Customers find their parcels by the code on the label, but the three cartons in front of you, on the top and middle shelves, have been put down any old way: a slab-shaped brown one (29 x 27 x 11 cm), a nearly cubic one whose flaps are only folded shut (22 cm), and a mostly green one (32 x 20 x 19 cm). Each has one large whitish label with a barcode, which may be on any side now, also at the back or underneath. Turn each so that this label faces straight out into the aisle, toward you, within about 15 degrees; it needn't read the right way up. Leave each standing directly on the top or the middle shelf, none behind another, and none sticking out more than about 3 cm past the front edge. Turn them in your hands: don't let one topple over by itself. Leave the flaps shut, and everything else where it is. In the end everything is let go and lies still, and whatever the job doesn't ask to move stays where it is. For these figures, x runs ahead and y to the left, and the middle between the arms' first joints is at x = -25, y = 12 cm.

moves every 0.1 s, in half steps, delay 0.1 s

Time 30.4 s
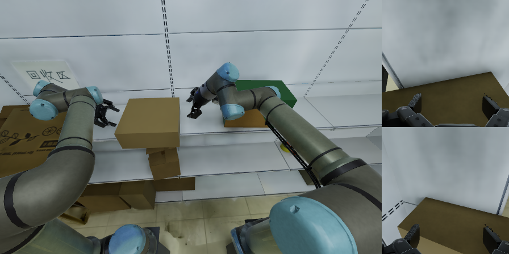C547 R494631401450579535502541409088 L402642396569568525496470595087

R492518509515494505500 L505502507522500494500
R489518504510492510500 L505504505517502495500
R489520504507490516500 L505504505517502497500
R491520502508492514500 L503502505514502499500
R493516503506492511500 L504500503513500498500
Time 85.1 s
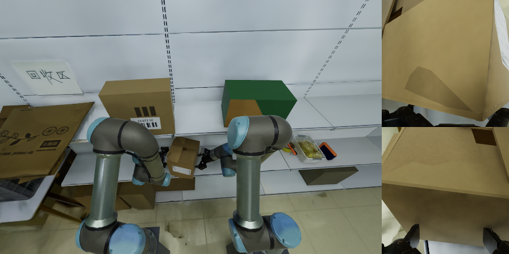C547 R508749394437577515515493599088 L459748402545575549488559420087

R498496522500482502500 L500502490500482500500
R497496518502484502500 L501502492500486500500
R497496516502486502500 L501502492500488500500
R497498514502488500500 L503502493500490500500
R495498513500488502500 L503502493498490500500
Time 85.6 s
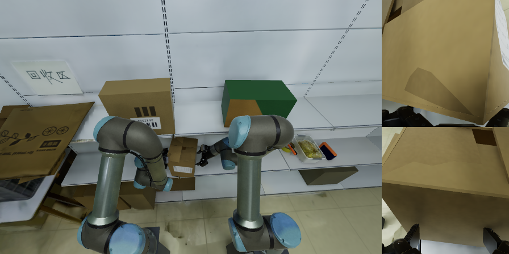C547 R508749398436576508503493600088 L459748400538575554498559420087

R496498511500490502500 L503504493498490500500
R496498509500490502500 L503502493498492500500
R497498507500492500500 L505500495
R497502506500494500500 L505504497500498498500
R497506504 L504506499500498498500
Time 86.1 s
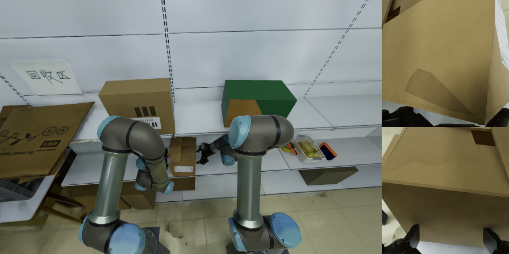C547 R508749401436576503497493600088 L459748400535575556503559419087

R496508501500496502500 L505510497
R496508501 L503508496500498500500
R496506501 L503508496
R496504499 L505506497
R498502502500498500500 L505508497500498500500
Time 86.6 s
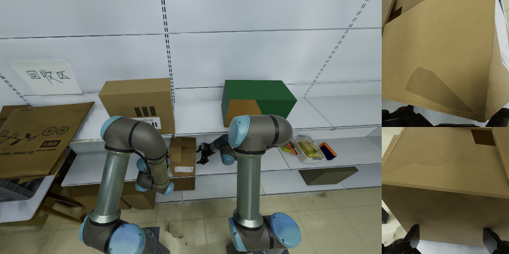C547 R508751401435576502495493600088 L459750399534575557504559419087

R498504502 L504506499
R498506502500496500500 L505506497
R496506499 L502506498
R496502499 L502504498
R496502497 L502506498
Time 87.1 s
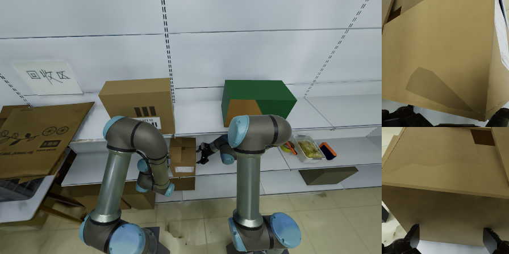C547 R508752402436576501494493600088 L459751399533575557505559419087

R496504497 L502504498
R496506497 L502506498
R496506499 L502506498
R496504499 L502508498
R496502499 L502506498
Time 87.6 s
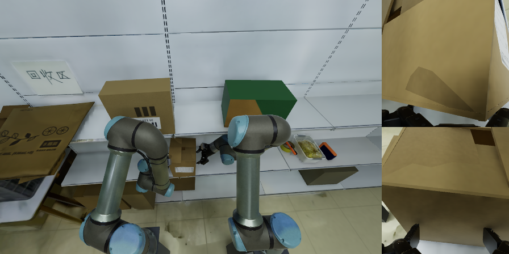C547 R508753402436576501494493600088 L459752399533575557505559419087

R496502497 L502504498
R496500497
R496500497
R496500497
R496500497
R496500497
R496500497
R496500497
R506500499 L492500499
R516500499 L482500499
R523494494501502504500 L481492490496500499500
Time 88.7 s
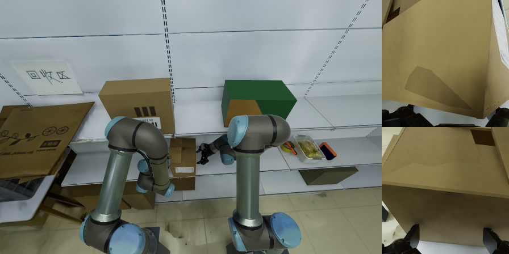C547 R509753402435576501493493600088 L458752399533575557505559419087

R524488492505504505500 L485484483494502501500
R518484491505504505500 L492480478494502501500
R520484492506504503500 L492480478493504503500
R520484492505504505500 L494480477493504503500
R524482490507504505500 L494476477493506503500
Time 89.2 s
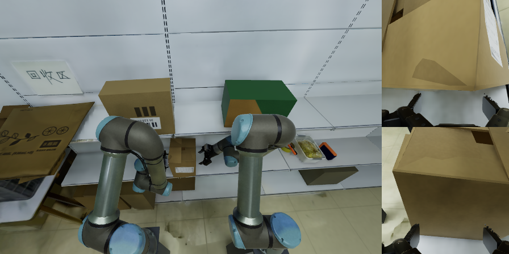C547 R514751400433574505497490599088 L456748395533578553502555417087

R522482490505504505500 L492478476494504501500
R522482490506504503500 L494478477494504501500
R522482490506504503500 L495478475494504501500
R522482490507504503500 L495476475493504503500
R518484491506504503500 L494482480496504501500
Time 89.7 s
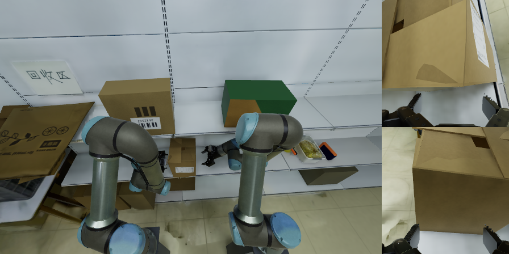C547 R519747397431572511500486599088 L455743390534581548498551414087

R545466480509508504500 L500454455493510505500
R573444469513512505500 L505428430488520508500
R598424457518512503500 L519398410490528512500
R598422457516510499500 L528400416493530513500
R598422455515508495500 L543400423500532512500
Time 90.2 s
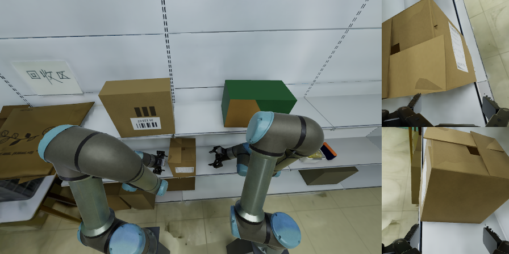C547 R535735390431569523508476597088 L457727375535586537482545412087

R598422455513508494500 L550398430504532513500
R598420455512506492500 L559398438510534512500
R598420455510506492500 L564398443512534512500
R598418455510506492500 L568398452514532511500
R598420453509508494500 L571396460517530507500
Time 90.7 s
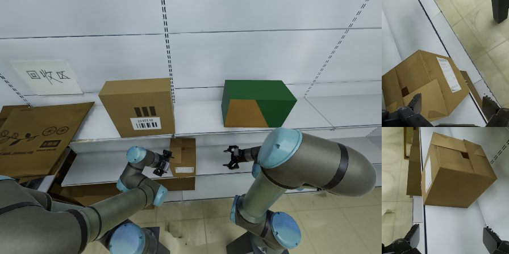C547 R557717380436570532511467594088 L470704361535587533456547423087

R598418455511510494500 L573394471520524504500
R598420455513514494500 L571396479520522500500
R597420459515518495500 L569396489519516497500
R601416462515522495500 L568396495517512495500
R599414470518526493500 L566398506516504491500
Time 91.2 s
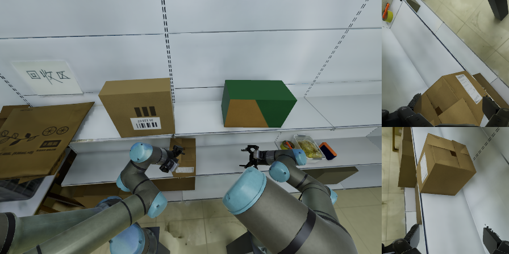C547 R579699371444569546521458588088 L486680357541582540445557439087

R601412472520530494500 L564398514514500488500
R599410480520532492500 L560402526511496486500
R601408484520532492500 L559402532509494485500
R598406496520526490500 L557410545507490483500
R597404502520520490500 L555412551507488483500
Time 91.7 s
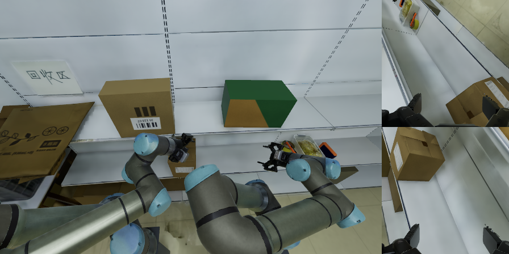C547 R601679366461563567537444574088 L500658363548573549453568444087

R593402516518510489500 L553420563505486483500
R592402521518504489500 L550424569505484483500
R563430522514498492500 L536450556505488487500
R539456518509498496500 L522472537503492493500
R518476514 L512488523501496496500
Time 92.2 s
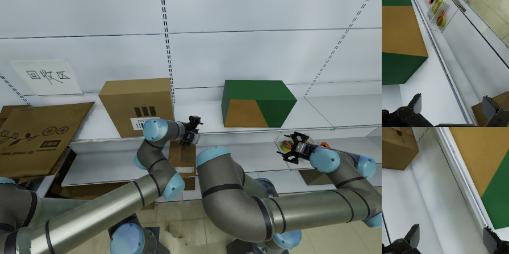C547 R618661370468557576535433565088 L509643375551565556467575443087

R520476514504498499500 L512486523
R520476514505496497500 L512486523501496496500
R520476514505496497500 L512486523501496496500
R520474514505496497500 L512488523501496494500
R520476514 L514486523501496496500
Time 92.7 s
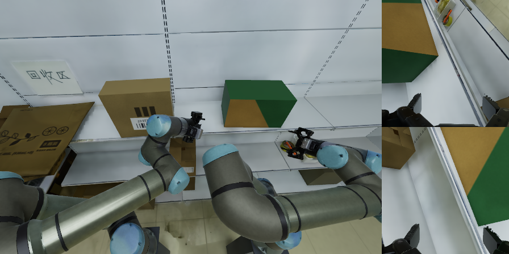C547 R623656373467555577533431564088 L512640380551563558471576442087

R512484510 L509492516
R510484512502498498500 L509492518500496498500
R512482514504496499500 L509496518501498496500
R517476519505496497500 L512490525503496494500
R517478519505496497500 L512492525
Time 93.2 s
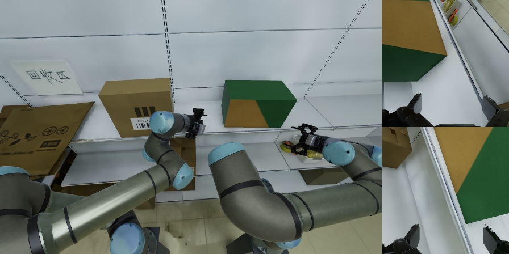C547 R626652376466554577530429563088 L515638384552561560474578443087

R516478521505496497500 L514490525503496496500
R516478521504496499500 L514492525
R517476519504496499500 L514492525501496496500
R515476519504496499500 L511492527501496496500
R512484512 L509494518
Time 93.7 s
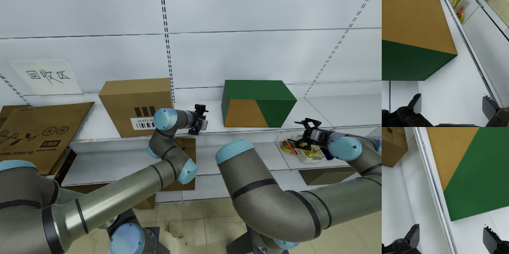C547 R630646380465552578527426562088 L518636389552559562477579443087

R509486516504498499500 L506496520503498496500
R510486520505498497500 L508496520
R511480527505496497500 L513496527503498496500
R511482527504496499500 L513494527503498496500
R512480525504496499500 L513496527503496496500
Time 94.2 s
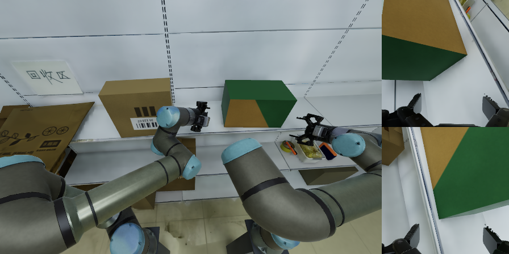C547 R632643385464550578525424560088 L520635394553557563480581444087

R512482525504496499500 L511496529503496496500
R512480525505494497500 L513496527503496496500
R513482527507494497500 L513496527503498496500
R509486518 L509496518
R506488520 L508498520503498496500
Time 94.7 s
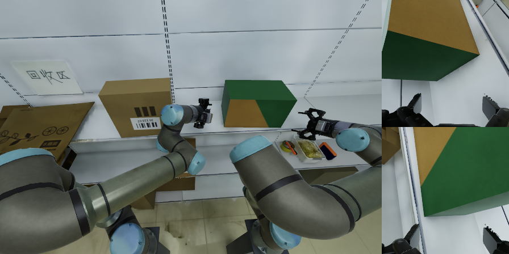C547 R635639390461548579521421558088 L523633399552554566483582446087

R506488523504498499500 L510500522
R506486532507496497500 L513502529505498495500
R507488530507494497500 L513500529505498497500
R507486530507494497500 L513500527505498495500
R509486530507494497500 L513500529
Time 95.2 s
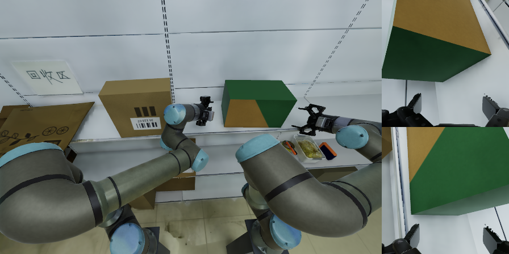C547 R636637396460545579518419556088 L526633404553550568486584448087

R509486530507496497500 L513500529505498497500
R509486530507496497500 L513500527505498497500
R504490521 L509502518
R502494523507496497500 L509502518503498496500
R501496525507494495500 L510502522505498497500
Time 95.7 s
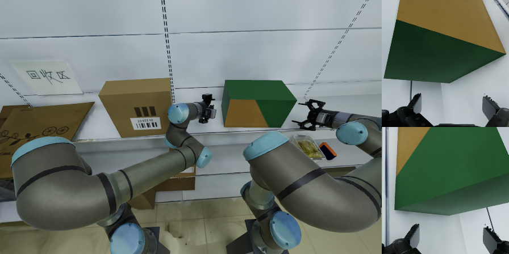C547 R637634401458543580515416552088 L529633409554547570489586451087

R502496533509494496500 L513504529507498495500
R502494533509494496500 L511504527507498495500
R500496531509494498500 L510504524505498495500
R501498529509494498500 L510502522505498497500
R501496525507496497500 L510502522505498497500
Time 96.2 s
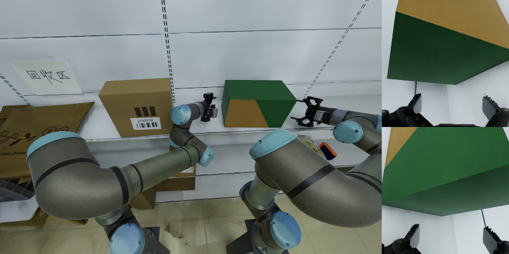C547 R638634408456539581510413547088 L532633414554542573493589454087

R502496523507496497500 L508504520
R500498520505496497500 L507504518505498497500
R501498516505496497500 L505502515
R499498516505498497500 L504502513
R499500514507498497500 L504504511502500498500
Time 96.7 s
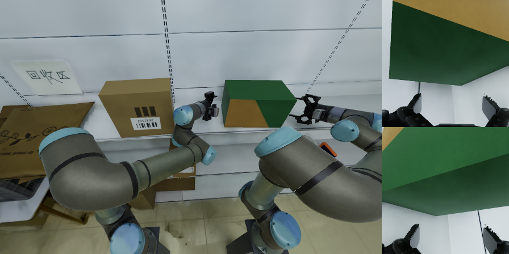C547 R638633412455537581507411544088 L533633418554538575495590457087

R499502514506498499500 L504506511
R498504512504498499500 L504504511504500499500
R498502512504498499500 L504504509
R498500512 L502504509502498498500
R498502510504498499500 L502502509
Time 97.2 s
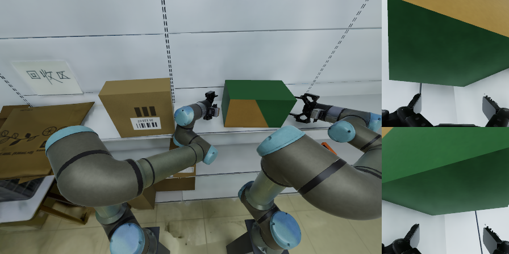C547 R638633415454534582505409541088 L534633420555536575496591459087

R499502508 L502502509502500498500
R499502506502498498500 L503502507
R499502506502498498500 L503504505502500498500
R499500506 L501504504
R499500508 L501504506
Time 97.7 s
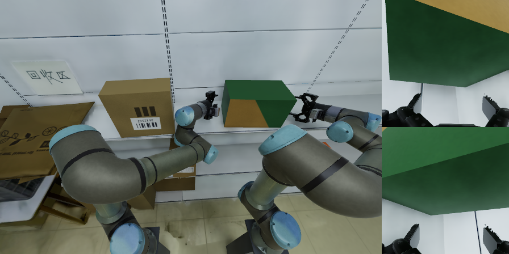C547 R638634417453533582503408539088 L535633421555534576497592461087

R499500506502498500500 L501504504502500498500
R499500506 L503502505
R499500506504498499500 L501504504
R499500506 L501506506
R499500506 L501504506
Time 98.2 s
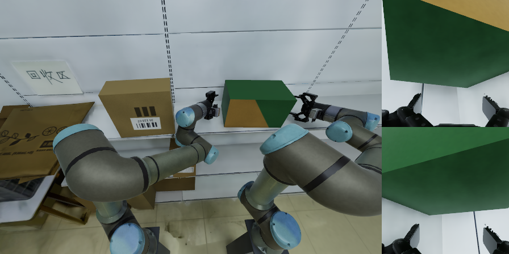C547 R638634418453532582502407537088 L535634422555533577498592462087

R499502506502498500500 L501502506
R499502506 L501502504502500498500
R499500506 L501502504
L501504504
L500506502
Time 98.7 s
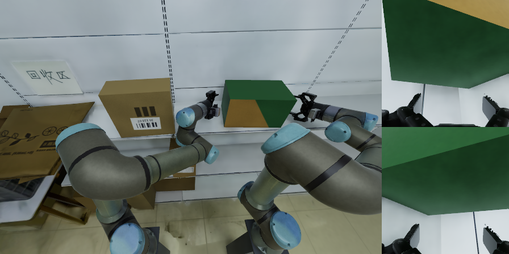C547 R638634419452531582502407537088 L536634423555532577499593463087

L498504502
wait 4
R492500500 L510502500
R484500501 L518502501
R477502502 L526500501
R478500500 L524500501
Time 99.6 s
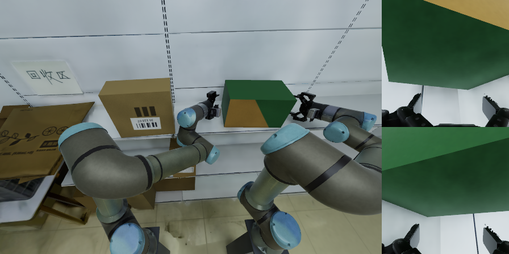C547 R636634420452531582502407536088 L538634423555532577499593463087

R480500500 L523500498
R482500499 L518500499
R484500501 L516500499
R486500499 L516500501
R486500499 L516500499
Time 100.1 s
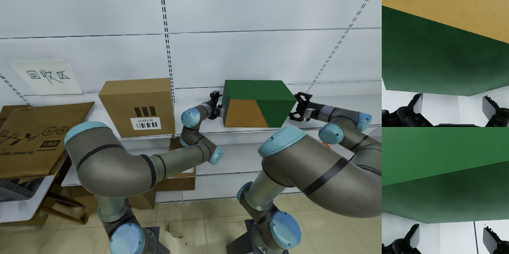C547 R632634420452531582502407536088 L542634423555532577499593463087

R488502500 L514500499
R488502500 L513500498
R490502500 L510500500
R492502499 L510498500
R492500499 L510498500
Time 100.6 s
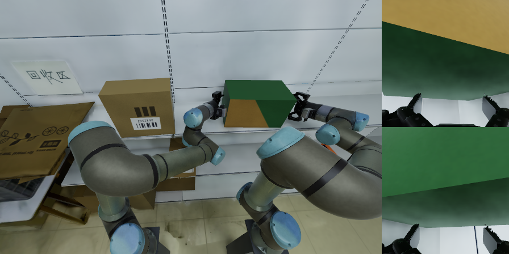C547 R630634420452531582502407536088 L544635423555532577499593463087

R492500499 L510500500
R492500499 L508500500
R494502499 L508500500
R494502499 L508498500
R494502499 L508500500
